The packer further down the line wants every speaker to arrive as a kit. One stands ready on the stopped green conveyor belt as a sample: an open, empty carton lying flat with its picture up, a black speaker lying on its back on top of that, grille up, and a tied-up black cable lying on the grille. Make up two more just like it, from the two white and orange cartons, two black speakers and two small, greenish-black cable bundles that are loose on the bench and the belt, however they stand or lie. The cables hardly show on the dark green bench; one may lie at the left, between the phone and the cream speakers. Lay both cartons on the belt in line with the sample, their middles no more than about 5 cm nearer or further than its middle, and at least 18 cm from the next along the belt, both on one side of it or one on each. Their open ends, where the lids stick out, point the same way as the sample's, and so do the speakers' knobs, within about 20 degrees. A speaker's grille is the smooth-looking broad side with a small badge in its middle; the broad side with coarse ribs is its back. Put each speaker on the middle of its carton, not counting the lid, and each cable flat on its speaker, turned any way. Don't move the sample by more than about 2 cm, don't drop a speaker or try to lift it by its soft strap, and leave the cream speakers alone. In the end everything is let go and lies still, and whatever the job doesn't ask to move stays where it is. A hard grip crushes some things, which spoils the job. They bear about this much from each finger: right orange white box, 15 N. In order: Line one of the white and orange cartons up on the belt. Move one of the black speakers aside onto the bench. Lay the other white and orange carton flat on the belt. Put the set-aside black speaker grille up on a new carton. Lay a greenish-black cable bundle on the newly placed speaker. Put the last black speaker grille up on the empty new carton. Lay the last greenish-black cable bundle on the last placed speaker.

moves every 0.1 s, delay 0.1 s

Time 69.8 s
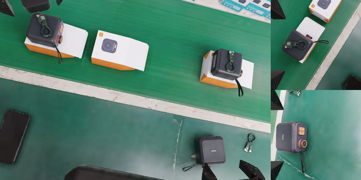C576 R594694237498587550400501494108e614555213 L458661335500600500406500465109e407581279

R495525515
R496529517
R497519513
R498512509
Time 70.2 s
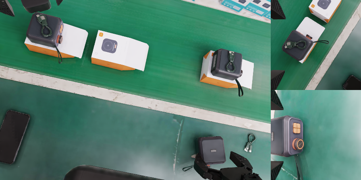C576 R592704243498587550400500496108e622567214 L458661335500600500406500465109e407581279

R499514508
R499513508
R499510506
R500507504
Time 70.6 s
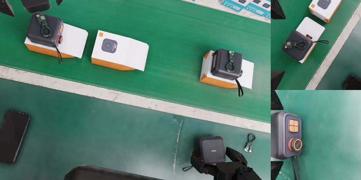C576 R592709246498587550400500496108e625572214 L458661335500600500406500465109e407581279

R500505503
R500503501500500500466
R500501500500500500466
R500500500500500500471
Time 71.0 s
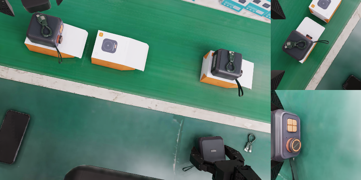C576 R592711247498587550400500496097e626574214 L458661335500600500406500465109e407581279

R500500500500500500485
R500500500500500500485
R500500500500500500485
R500495500
R500489500
R499478501
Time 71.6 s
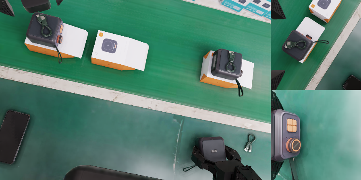C576 R592710247498587550400500495090e625572214 L458661335500600500406500465109e407581279

R499471501
R500476501
R501485501
R500493501
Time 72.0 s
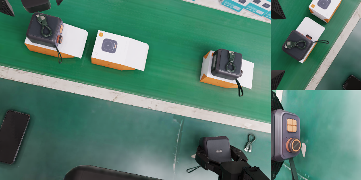C576 R592701247498587550400500495090e619563215 L458661335500600500406500465109e407581279

R499497501
hold
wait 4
R494499506500497500490
R488498511500494500490
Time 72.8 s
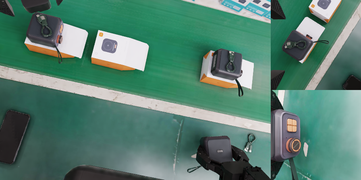C576 R592700248498587550400500495090e617561216 L458661335500600500406500465109e407581279

R479496519500491500490
R474496523500489500490
R471495525501488501490
R472495525500488501490
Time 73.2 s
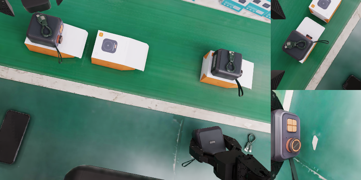C576 R584698255492587549401500483090e614559220 L458661335500600500406500465109e407581279

R473496525500488500490
R473495527501487499490
R481497517501492500490
R481497518501492500490
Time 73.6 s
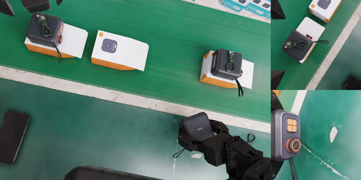C576 R573696264484587547405500468090e609557227 L458661335500600500406500465109e407581279

R478497521499490500490
R473495527500487500490
R482497519501491499490
R482497518501492499490
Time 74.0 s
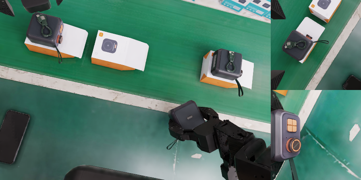C576 R565695272478587545410500456090e603555233 L458661335500600500406500465109e407581279

R478497521500490500490e487499513
R472495527501488500490e484498515
R482497518501492500490
R481497517500492500490
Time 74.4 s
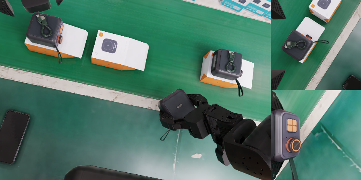C576 R556693280472586542417500444090e598555238 L458661335500600500406500465109e407581279

R478497521499490500490
R473495528501488500490
R483497519501492499490
R482497518501492500490
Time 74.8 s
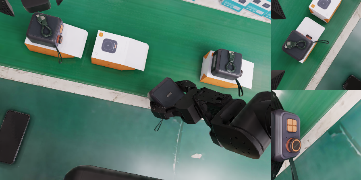C576 R548692288467587537425500434090e591554243 L458661335500600500406500465109e407581279

R477497521500490500490e495506510
R473495527501489500490e494508511
R480496519501493501490
R482497518501493500490
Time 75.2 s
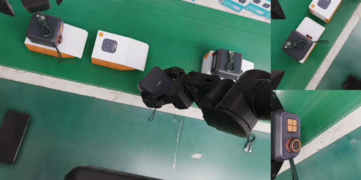C576 R539691296462586533434500425090e588556247 L458661335500600500406500465109e407581279

R478497521500490499490
R472494528501488500490e493512514
R482497519500493500490e506513508
R481496519500493501490
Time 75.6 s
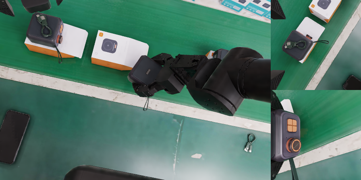C576 R531689304459587528445500417090e583558251 L458661335500600500406500465109e407581279

R475496522500490501490
R472495528501489500490
R482497518501493500490e500514510
R482497518501493500490e504517510
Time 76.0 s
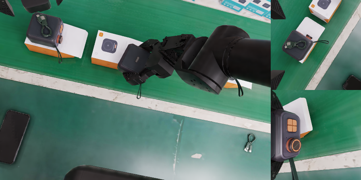C576 R522688312455587521456500410090e579562256 L458661335500600500406500465109e407581279

R477496523500491501490
R470494528501489501490
R482497519501493500490
R484502516501494500490e499521511
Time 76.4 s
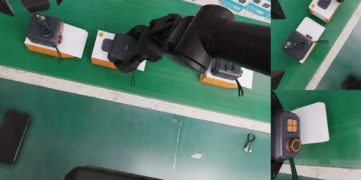C576 R514686320452586516468500405090e576569261 L458661335500600500406500465109e407581279

R484505516500493500490e501526513
R480504517500494502490
R487504512500496501490
R492507507
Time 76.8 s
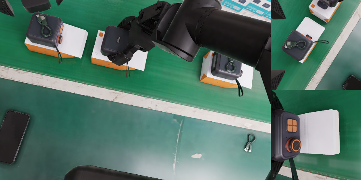C576 R508688325451587511477500403090e574576265 L458661335500600500406500465109e407581279

R495509505e507518505
R497510503500499500490e511520505
R496506503
R497505502
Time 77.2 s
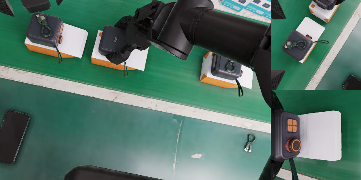C576 R506692327451587510479500402090e575582267 L458661335500600500406500465109e407581279

R499505502
R499506502e508513502
R500504502e510513501
R499502502
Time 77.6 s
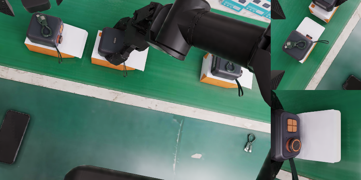C576 R506694327452587510480500402090e576585268 L458661335500600500406500465109e407581279

R499502502
R500502503501501500519
R500500503501500500519
R500499502500500500516e507508500
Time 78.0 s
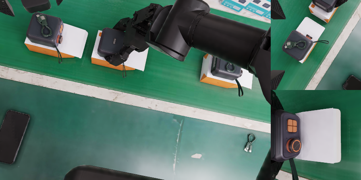C576 R506695327451587510479500402095e577587268 L458661335500600500406500465109e407581279

R500500501500500500508e507508500
hold
hold
hold
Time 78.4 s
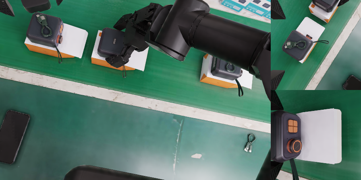C576 R506695327451587510480500402108e578589268 L458661335500600500406500465109e407581279

hold
hold
hold
hold
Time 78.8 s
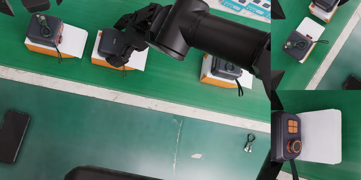C576 R506695327451587510480500402108e579589268 L458661335500600500406500465109e407581279

hold
R505488499
R509476498
R515459497500501500460
R520449495500501500460
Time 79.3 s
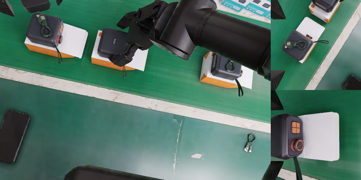C576 R509689326452587510479500402106e582584265 L458661335500600500406500465109e407581279

R529451491500505498460
R535460486500509497460
R534477482499511496474
R533492482499513495484
